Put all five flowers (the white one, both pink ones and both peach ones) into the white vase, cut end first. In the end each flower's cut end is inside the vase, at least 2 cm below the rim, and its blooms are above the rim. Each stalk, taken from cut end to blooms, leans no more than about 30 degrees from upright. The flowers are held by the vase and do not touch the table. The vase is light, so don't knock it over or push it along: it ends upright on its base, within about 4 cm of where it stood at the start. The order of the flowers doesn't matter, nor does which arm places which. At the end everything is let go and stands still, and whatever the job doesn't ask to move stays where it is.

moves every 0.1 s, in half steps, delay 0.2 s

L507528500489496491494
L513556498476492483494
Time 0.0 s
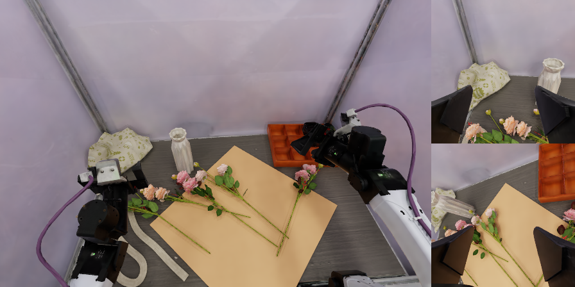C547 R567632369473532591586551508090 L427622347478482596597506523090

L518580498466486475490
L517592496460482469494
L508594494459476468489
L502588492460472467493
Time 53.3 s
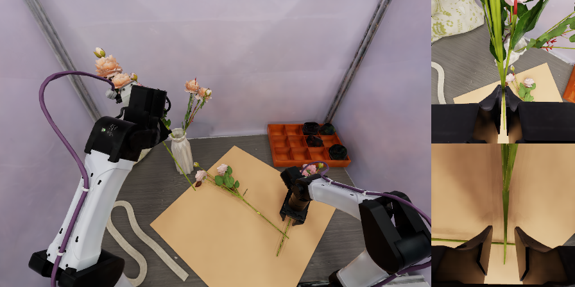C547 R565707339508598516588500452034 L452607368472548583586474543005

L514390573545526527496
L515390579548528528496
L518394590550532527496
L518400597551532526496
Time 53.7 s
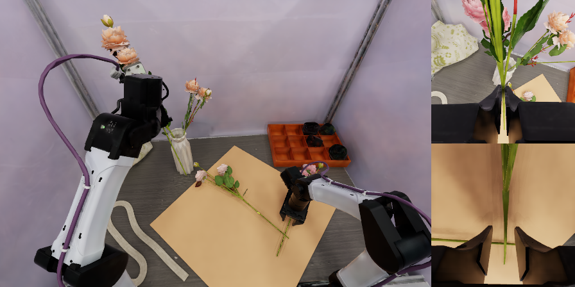C547 R565707339508598516588500452034 L453597375476534591593481532005

L520422576541526518496
L524438574538526517496
L523446569536526517496
L520448569536526514496
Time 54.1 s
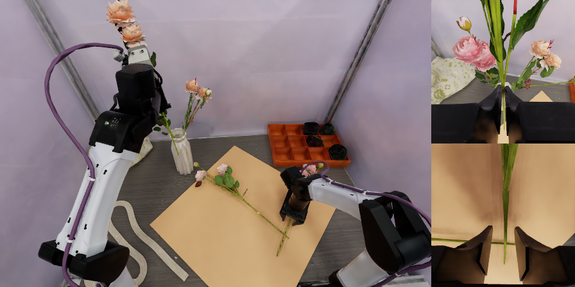C547 R565707339508598516588500452034 L453589386483516597598489519005

L516450552531520510496
L519452545530518509496
L519454538527518508496
L516456538526516506496
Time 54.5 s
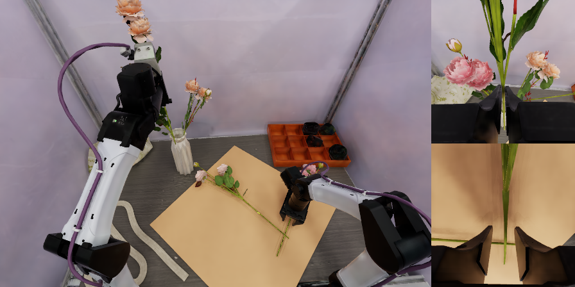C547 R565707339508598516588500452034 L454588394489508599599494512005

L512462535523514506496
L513466533523514506496
L515466529523514506496
L515466529522514504496
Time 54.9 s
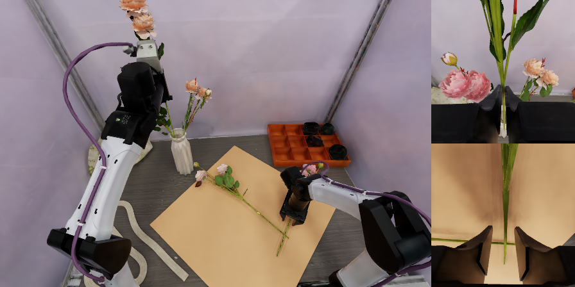C547 R565707339508598516588501452034 L454586398493502600600497507005

L514462527522514504496
L512462521519512504496
L510464515518510502496
L511464509516508501496
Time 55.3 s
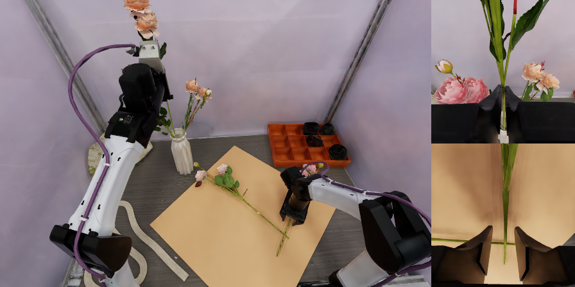C547 R565707339508598516588501452034 L455586401496499600600499504005

L511462505517508500496
L511464505514508500496
L511464505514508500496
L508468504514506500496
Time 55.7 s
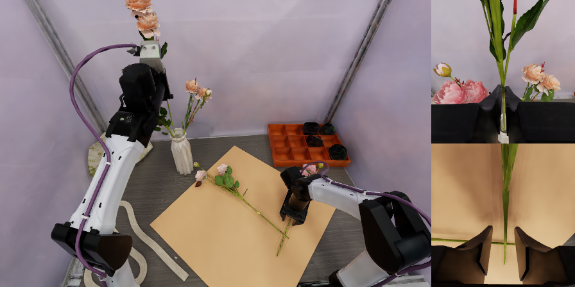C547 R565707339508598516588501452034 L455586402497497600600500503005

L504472502512504499496
L502476499509502499496
L499484498
L499492498
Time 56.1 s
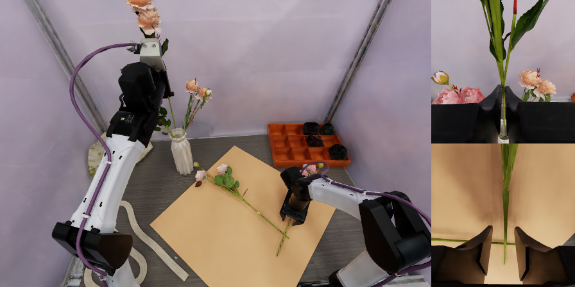C547 R565707339508598516588501452034 L456583403500492600600500500005

L499494498
hold
hold
L500506500
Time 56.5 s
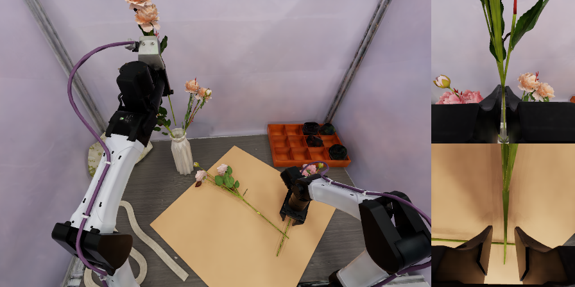C547 R565707339508598516588501452034 L456581402500491600600499500005

L500506500
L500508500
L500506500
L500506500
L500508500
L500506500
L500506500
L500506500
L500506500
L500504500
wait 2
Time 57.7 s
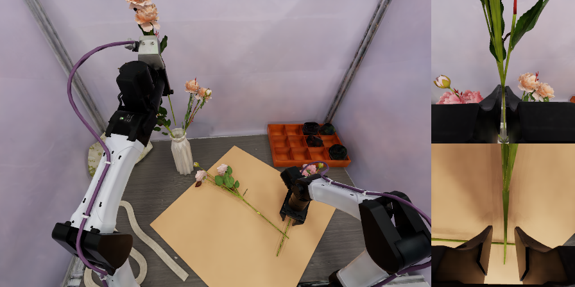C547 R565707339508598516588501452034 L456581403500491600600499500005

hold
hold
hold
R500500500500500500466 L499526503
R500498500500500500466 L501552504
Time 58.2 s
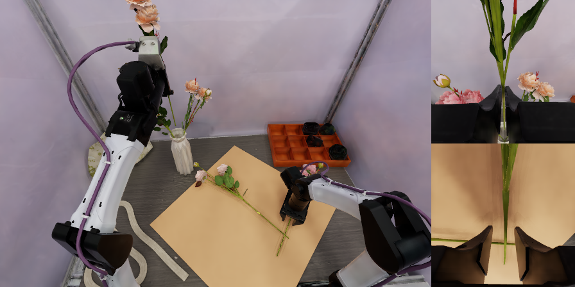C547 R565707339508598516588501452034 L456582403500492600600500500005

R500498500500500500478 L499574506
R500498500 L497560499508500497496
R497470499 L494528492518500495496
R496442501 L492506488525500495496
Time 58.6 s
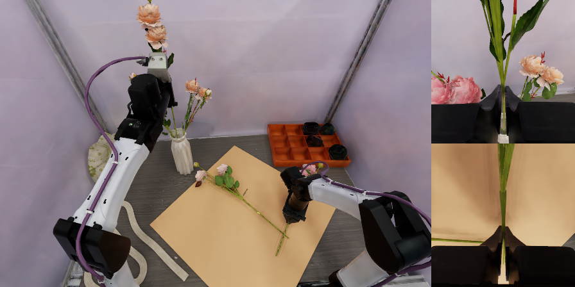C547 R565707339508598516588501452004 L457601406500503600600502500005

R489418505506496501497 L493500490525498495496
R483408504509492503497 L494506495523500494496
R470422501515484504497 L498514504515500497496
R457434500518476505497 L500524510509500499496
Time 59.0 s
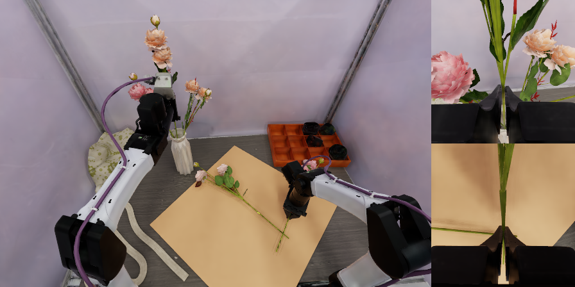C547 R564697342507598521588504452004 L457613407500502600600502500005

R440446505523468506497 L501526516504500499496
R434448513529464507497 L503544522499500503496
R431446523534464508497 L504572524492500503496
R428442532541462511497 L504590524489498505496
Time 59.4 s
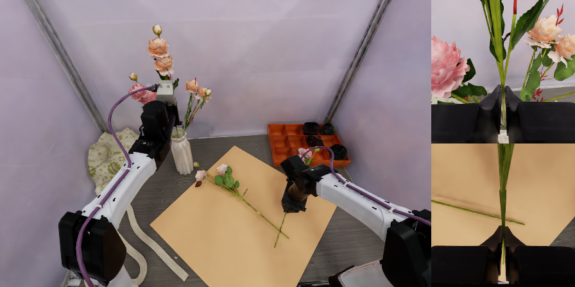C547 R557688342501595531592511463004 L457617408500501600600502500005

R427436538544462511497 L502592518491498504496
R426432541547462512497 L499582513495498503496
R428428540548462513497 L500570507
R428422540548462513497 L499562506504500502496
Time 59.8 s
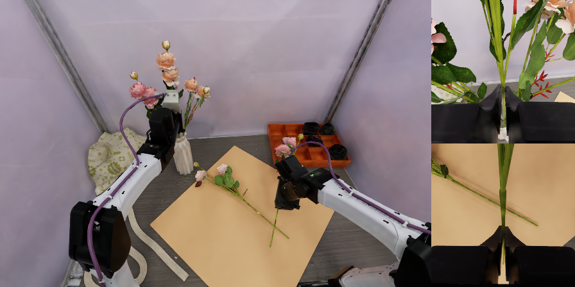C547 R548680344489589545596521482004 L458633411500511599600504500005

R429416539551462514497 L497556507504500502496
R427412535551460514497 L497552507
R424408535551460514497 L497530507506500501496
R423404533550460517497 L496512505507500500496
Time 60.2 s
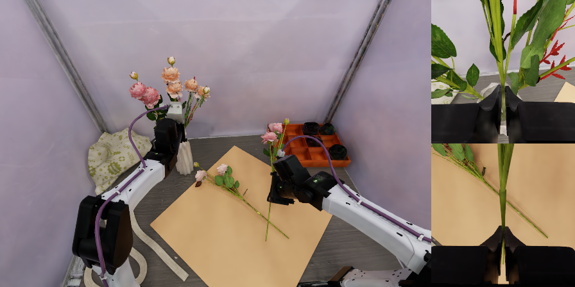C547 R540672346476578557596528503004 L458645411500514599600505500005

R422402531550458517497 L496494505510500500496
R421398530551458518497 L498494504508500502496
R418394529553458517497 L497496502507500500496
R414392530554458519497 L497496502
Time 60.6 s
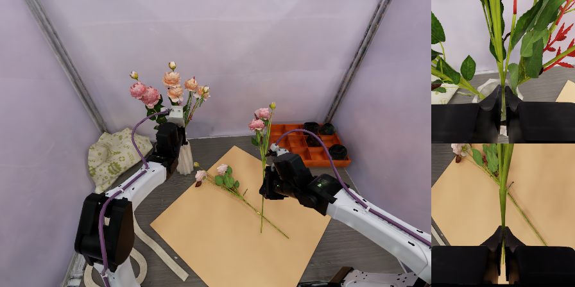C547 R532662348461566565592530524004 L458647411500514599600505500005

R411392529554458519497 L498496501506500501516
R409394530554458519497 L498496501503500501516
R404398534552460520497 L498494501503500501514
R401406536551460518497 L500496500
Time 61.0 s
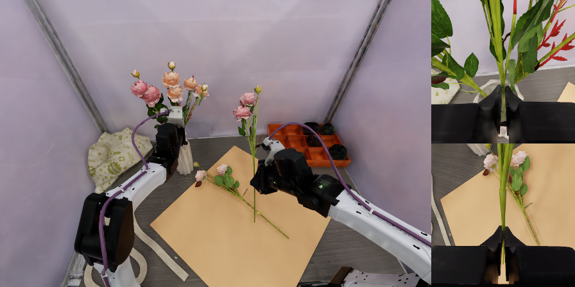C547 R523652351446550568584529545004 L458646411499511599600505500018

R396418539548462518497 L501494477
R394426541547462516497 L501494456
R393428542546464517497 L504486435497504499500
R393430542546466517497 L505470422497506499500
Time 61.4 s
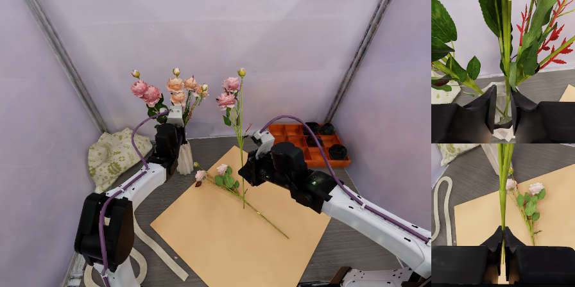C547 R512644356434536566575524562004 L457647411499510600600505500020

R393434542544468518497 L507460422499510498500
R393438542544468518497 L514456425501516497500
R393446542541470518497 L523452431499524496508
R396450542541472518497 L528452435498530494508
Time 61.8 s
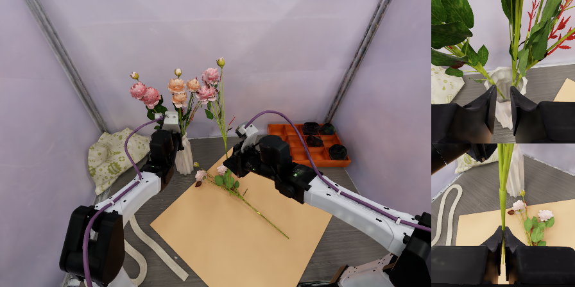C547 R500641363424525560565518574004 L456642401501508600600505499020

R397454541538474517497 L534450440498536494511
R399458540536474517497 L537454441497540495505
R407460534535476515497 L537458441495542493508
R415464529532478515497 L540462439495542493505
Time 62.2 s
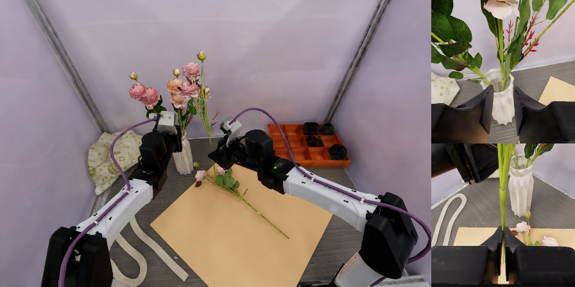C547 R487640371418515554556512582004 L459633393515503599599503485031

R429466520529482514497 L540464434494542495507
R435466515526484514497 L539464430494542495500
R442468511525486512497 L534466429494542495500
R448470509522486511497 L530468426494542495500
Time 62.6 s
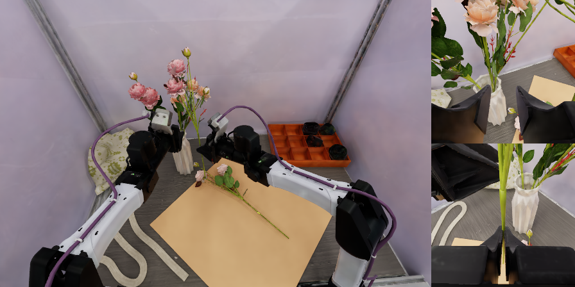C547 R479640376414509550550507586004 L463625387532500595595503468039

R453472506520488511497 L525470430494540495500
R457476505518488509497 L521474432492540496500
R461476503517490508497 L528480456492534496500
R464478500517490508497 L536484478491530497500
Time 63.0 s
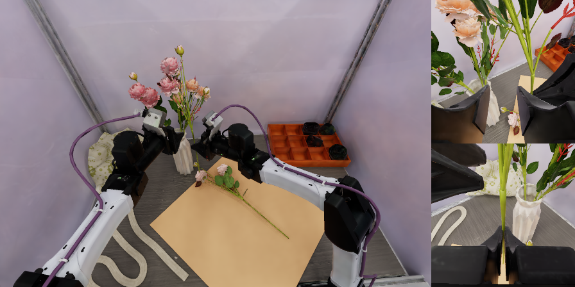C547 R474639379412506547547505588004 L464619379547497588588503453039

R469480497515492507497 L534488489491522497500
R472482495513492508497 L533490502492516496500
R474482494513492508497 L529500507489510495500
R475482495513494508497 L528500510489506495500
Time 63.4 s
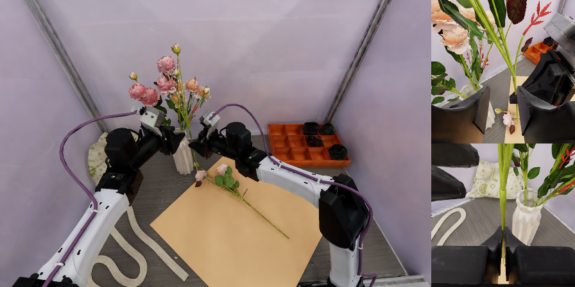C547 R472639380411505546546503589004 L467616378556497583583504444039

R475480495513494508497 L525494512492504496500
R475480495513494508497 L526490506493504497500
R478482496512494507497 L524488507495504496500
R485486496509496506497 L523490509493504497500
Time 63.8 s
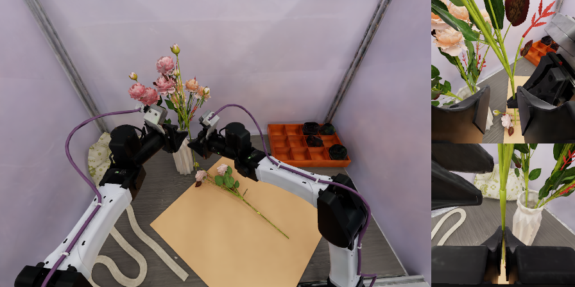C547 R471638380411502545545502589004 L469618381557498582582502443039

R494490499507498503497 L520492508493502497500
R499492503 L517492503493502497500
L513492498495500496500
L509492496495500496500
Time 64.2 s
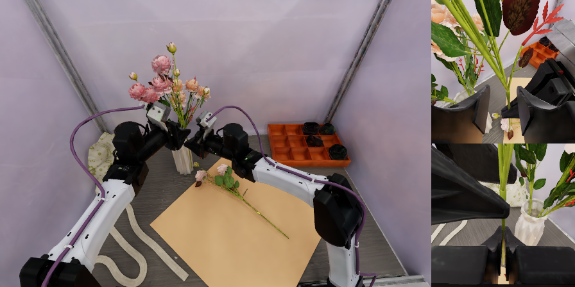C547 R469636379410498543543499590004 L471618382558498581581502442039

R501504502 L509492496495500496500
R501508502 L509490496495500496500
R501508502 L509492496495500496500
R501506502 L507492495495500496500
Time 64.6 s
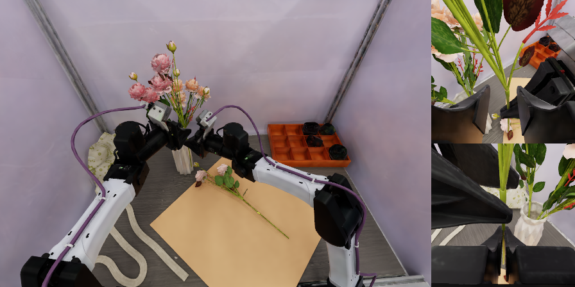C547 R469636379410498543543499590004 L471618382559498581581502441039

R501506502 L503496498493498497500
R501506502 L499502498494498499500
R503504501 L499504498
R503504501 L499504498
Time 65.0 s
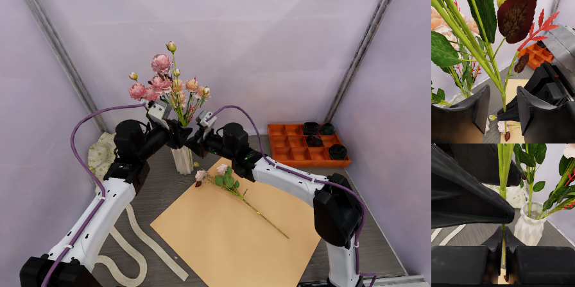C547 R469636379410498543543499590004 L473616382559498581581500441039

R503504501
R503504501
hold
hold
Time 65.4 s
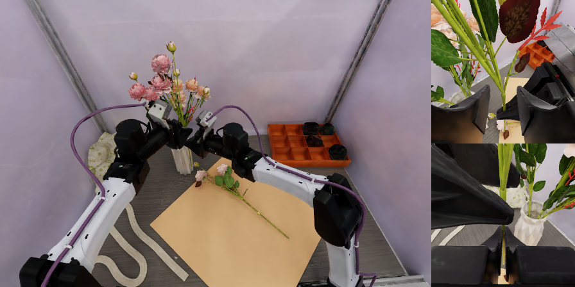C547 R469636379410498543543499590004 L472617382558500581581499442039

hold
hold
hold
L501498497500500500461
L499500498500500500461
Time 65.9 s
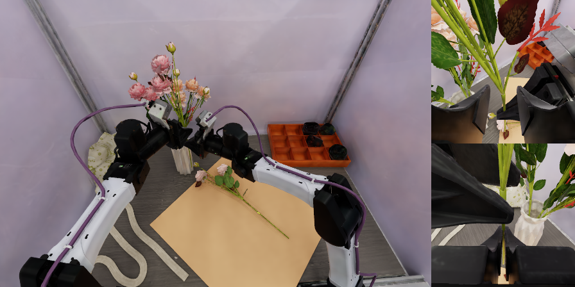C547 R469637379410499543543499590004 L472617382558500581581499442039

L501498497500500500473
hold
hold
hold
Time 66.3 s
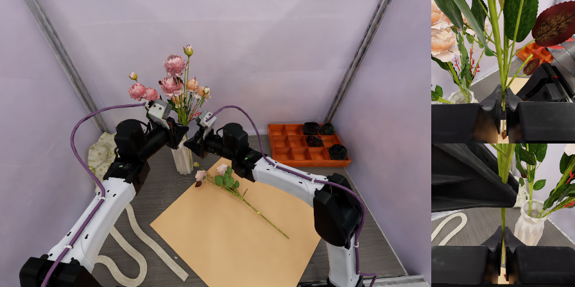C547 R469637379410499543543499590004 L473617382558500581581498442004

R499500498500500500524
R500500500500500500524
R500500500500500500521
hold
hold
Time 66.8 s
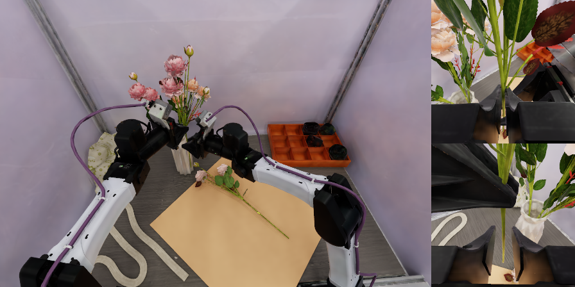C547 R469637379410499543543499590027 L472617382558500581581499442004

hold
hold
R522500490
R544502480
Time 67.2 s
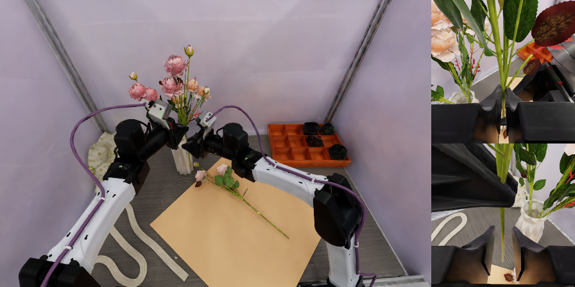C547 R469637379410499543543499590027 L472617382558500581581499442004

R562502467
R573484462
R574460466507500507506 L489478505502498499496
R570458467508500509506 L478456510503494498496
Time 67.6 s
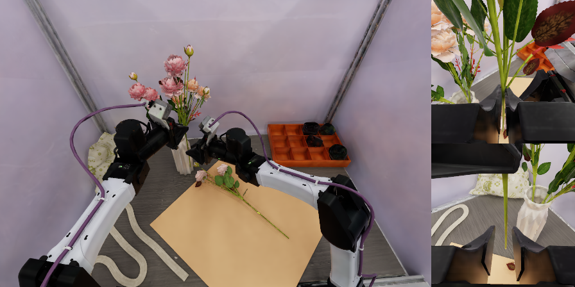C547 R475642375410504542543501590027 L472616382558500581581499442004

R561468468507498507508 L466432514508492497496
R553484471503498505500 L462418516509490496496
R545490477502498503506 L458422517505488497496
R541492479 L461432514499488496496
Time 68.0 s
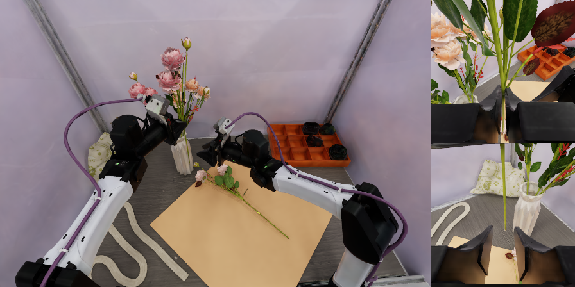C547 R484638371410501543543500590035 L470607382557495582582502443004

R535490481502498503505 L466440514497488495496
R533490480 L467448515497486495496
R529488482 L467456520494484495496
R528490484 L470456523494484495496
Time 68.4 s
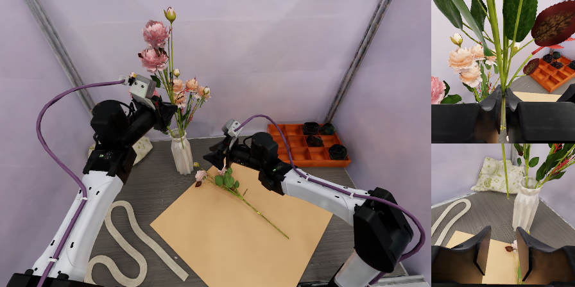C547 R489638369410501543543500590040 L466592381553489584585504447004

R524492486 L466456535495482493496
R521492488 L463460545498480494496
R519494489 L461490560495480493496
R515494490 L462516569495482493496
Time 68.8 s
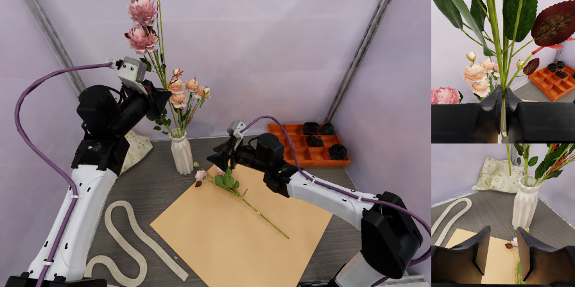C547 R492637367410500543543500590040 L463580382547484587588504453004

R515496490 L465532570494484495496
R513494491 L471534564497486495496
R512496492 L474520551502490496496
R511494495 L478508542505492497496
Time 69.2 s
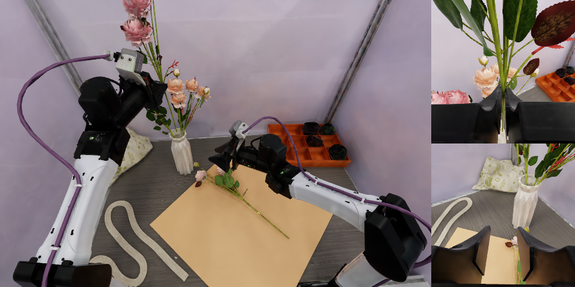C547 R493638366409500542542500591040 L460583389541487590591501458004

R511494495 L479506536507494495496
R511494495 L482512537505494497496
R511494495 L483516538503494498496
R508494494 L483520538502494496496
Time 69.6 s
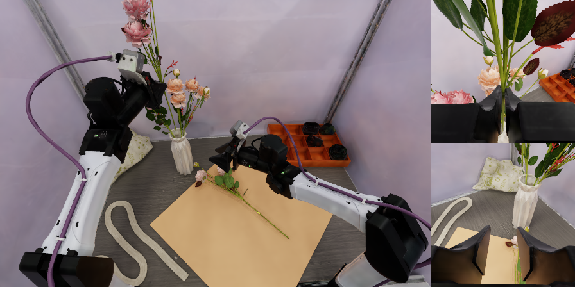C547 R494637366409500542542500591040 L459582392540484590592502460004

R505494497 L483524538501494497496
L484522533501494497496
L486522529
R500506500 L486522526
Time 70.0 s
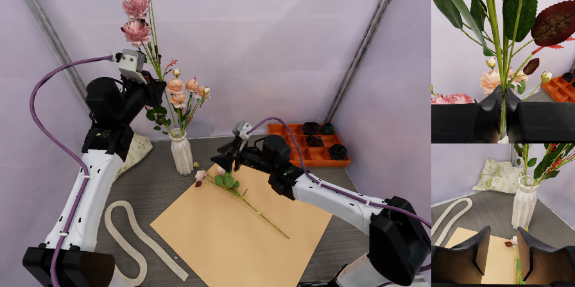C547 R495636366409499542542499591040 L458583394539483591592502461004

R500506500 L488522525
R500504500 L488522525
L488524525
L489522522
